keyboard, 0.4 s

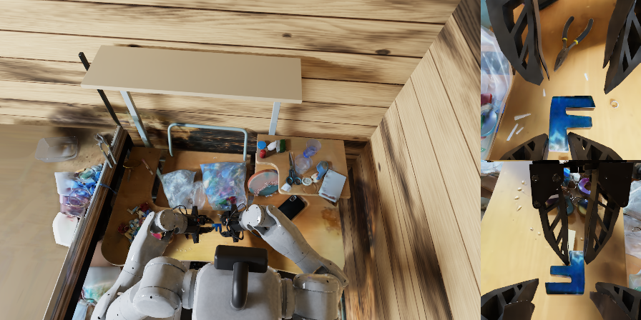R -57 1185 399, -63 77 11, -5 -18 98, 46. L -107 1211 412, 68 71 19, 9 17 -98, 14. Camera 1283, 1 85 52, 100 -1 0

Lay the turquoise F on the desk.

R> a10 f17 w3 k1 e2 x1 L> x8
